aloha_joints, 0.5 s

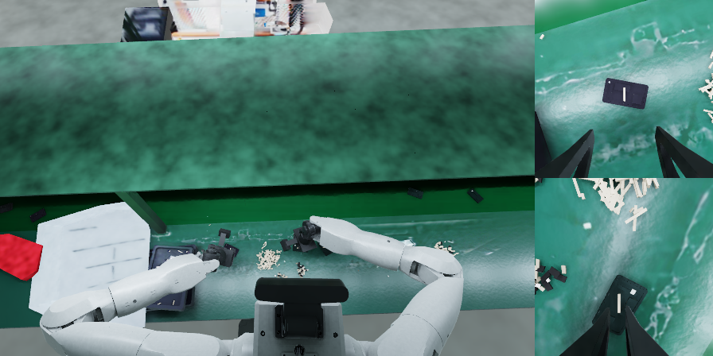R joints -54 -43 87 105 7 -38 63, 434 -57 36, -7 17 -98, 93 37 0, 15. L joints 44 77 -84 -129 103 27 -47, 387 259 89, 37 -9 -92, -24 -97 0, 59. Camera 54 49 1387, 47 3 -88, 1 -100 -2
[0.770, 1.344, -1.467, -2.248, 1.792, 0.473, -0.821, 0.65, -0.934, -0.754, 1.521, 1.837, 0.127, -0.659, 1.100, 0.17]

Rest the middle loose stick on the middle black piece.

[0.770, 1.344, -1.467, -2.248, 1.792, 0.473, -0.821, 0.66, -0.914, -0.893, 1.393, 1.864, -0.062, -0.456, 1.101, 0.67]
